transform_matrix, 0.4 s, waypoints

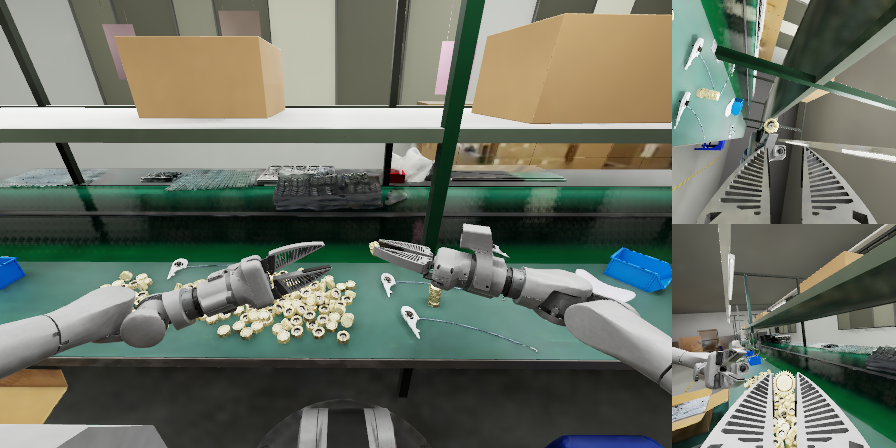R 273 -79 250, 41 91 4, 91 -40 -11, 28. L 231 57 253, 31 -93 19, 17 25 95, 44. Base. Camera -242 26 576, 89 0 -46, 0 -100 0
right matrix: 0.086 0.907 0.411 0.273 -0.085 -0.405 0.911 -0.079 0.993 -0.113 0.042 0.250; gripper: 0.028
left matrix: 0.935 0.171 0.310 0.231 0.262 0.254 -0.931 0.057 -0.238 0.952 0.193 0.253; gripper: 0.044
base: 0.000 0.000 0.000

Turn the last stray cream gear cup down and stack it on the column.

right matrix: 0.239 0.851 0.468 0.304 0.160 -0.510 0.845 -0.126 0.958 -0.127 -0.258 0.222; gripper: 0.000
left matrix: 0.935 0.172 0.311 0.217 0.263 0.254 -0.931 0.102 -0.239 0.952 0.192 0.243; gripper: 0.046
